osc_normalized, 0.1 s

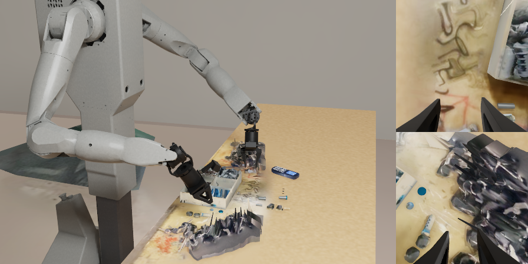R 561 -265 109, 45 34 -82, 60 -80 0, 29. L 596 160 66, 10 -31 -94, -97 -25 -2, 42. Base. Camera 1059 -1594 874, -35 87 -34, 93 37 0

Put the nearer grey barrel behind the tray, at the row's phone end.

[0.000, 0.000, 0.000, 0.000, 0.000, 0.000, 0.35, -0.084, 0.046, -0.009, 0.003, 0.008, 0.005, 0.04, 0.000, 0.000, 0.000]
